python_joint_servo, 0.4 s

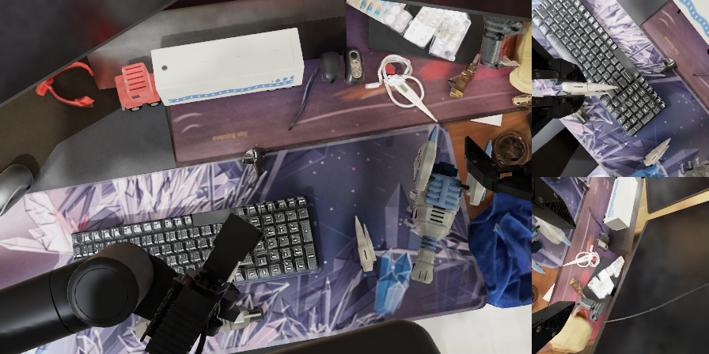R joints 26 -12 -31 -155 -4 71 43, 373 -327 201, 78 24 -58, 29 -96 -1, 108. L joints -47 53 -76 -139 129 51 83, 213 99 100, 17 -12 -98, -66 -75 -2, 21. Camera 167 36 1088, 19 -3 -98, -17 -99 0
right.servo_j([0.445, -0.212, -0.549, -2.706, -0.065, 1.234, 0.744])
right.gripper.move(0.108)
left.servo_j([-0.825, 0.931, -1.330, -2.420, 2.254, 0.891, 1.448])
left.gripper.move(0.021)

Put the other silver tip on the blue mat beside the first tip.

left.servo_j([-1.052, 0.647, -1.697, -2.393, 2.266, 0.250, 1.568])
left.gripper.move(0.000)
